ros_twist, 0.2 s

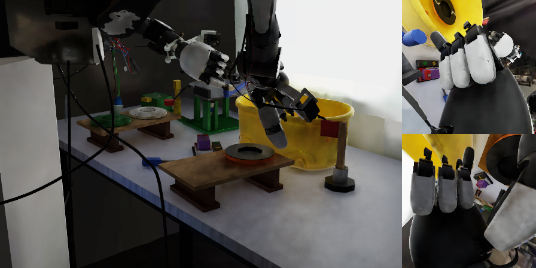R 362 -217 116, 0 0 -100, -72 -69 0, 68, tips 31 120 77, 34 28 83, 22 77 10, 38 76 -3, 52 74 -17. L 472 90 165, 49 -13 -86, -26 -96 -1, 42, tips 32 -102 75, 33 -34 78, 21 -71 12, 36 -70 -1, 51 -70 -13. Camera -400 -886 438, 60 74 -30, 78 -63 0

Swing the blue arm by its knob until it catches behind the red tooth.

right_twist: {linear: {x: 0.000, y: 0.000, z: 0.000}, angular: {x: 0.00, y: 0.00, z: 0.00}}
right_gripper: {position: 0.074}
right_thumb: {thumb_x: 0.000, thumb_y: 0.000, thumb_z: 0.000}
right_index: {index_x: 0.000, index_y: 0.000, index_z: 0.000}
right_middle: {middle_x: 0.000, middle_y: 0.000, middle_z: 0.000}
right_ring: {ring_x: 0.000, ring_y: 0.000, ring_z: 0.000}
right_little: {little_x: 0.000, little_y: 0.000, little_z: 0.000}
left_twist: {linear: {x: 0.000, y: 0.000, z: 0.000}, angular: {x: 0.00, y: 0.00, z: -0.02}}
left_gripper: {position: 0.000}
left_thumb: {thumb_x: 0.002, thumb_y: 0.019, thumb_z: -0.004}
left_index: {index_x: 0.002, index_y: -0.017, index_z: -0.005}
left_middle: {middle_x: 0.000, middle_y: 0.000, middle_z: 0.000}
left_ring: {ring_x: 0.000, ring_y: 0.000, ring_z: 0.000}
left_little: {little_x: 0.000, little_y: 0.000, little_z: 0.000}
